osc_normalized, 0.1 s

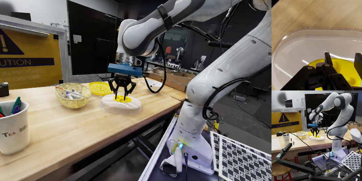R 342 87 81, 0 1 -100, 85 52 1, 39. Camera 47 514 334, 42 -83 -36, -85 -50 16

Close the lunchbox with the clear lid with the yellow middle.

[0.022, -0.053, 0.009, 0.000, 0.000, 0.000, 0.10]
